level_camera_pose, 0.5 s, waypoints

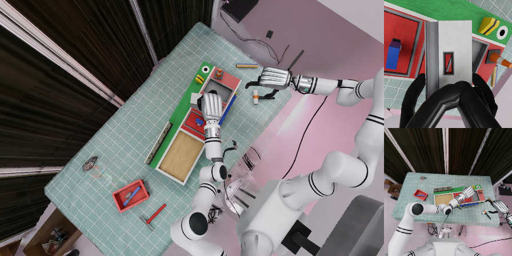R 261 906 290, -43 80 -42, -89 -29 35, 84, tips -29 76 138, -43 146 153, -31 77 82, -45 76 74, -65 69 67. L 56 915 244, 13 94 31, 16 -33 93, 63, tips 24 85 130, 45 137 147, 39 79 96, 49 70 65, 58 73 48. Camera 1123, -1 99 15, 100 1 0
R565726322457580458411471535084t500500500i500500500m500500500r500500500l500500500 L514729311513594531516467593063t500500500i500500500m500500500r500500500l500500500

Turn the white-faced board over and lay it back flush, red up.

R563726321454577455412470537089 L506718303542580543500452588018
